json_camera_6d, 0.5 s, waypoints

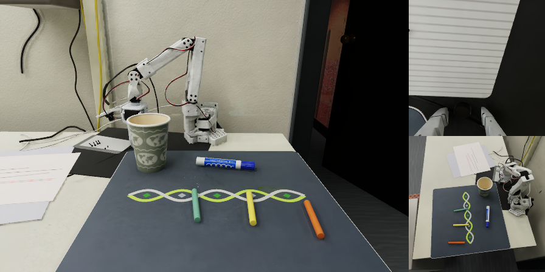R -164 12 685, -4 94 33, 16 -32 93, 22. Camera 266, 1 -94 -35
{"arm": {"position": [-0.164, 0.012, 0.685], "rotation": [-0.986, -0.094, 0.139, 0.162, -0.318, 0.934], "gripper": 0.022}}

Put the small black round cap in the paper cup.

{"arm": {"position": [-0.162, 0.014, 0.686], "rotation": [-0.986, -0.094, 0.139, 0.162, -0.318, 0.934], "gripper": 0.005}}
